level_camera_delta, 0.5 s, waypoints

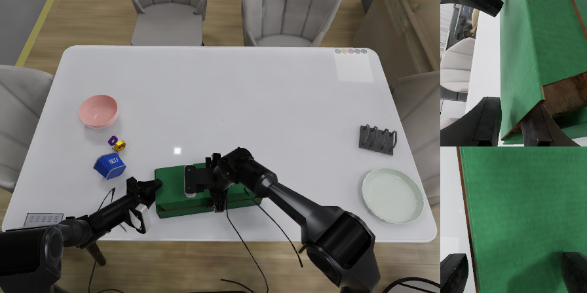R -22 801 314, -28 95 11, -5 -13 99, 71. L -170 805 320, 70 31 64, -1 91 -42, 14. Camera 896, 1 87 49, 100 -1 0

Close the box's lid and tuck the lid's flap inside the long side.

R508516478498499495507 L481473493477483506524
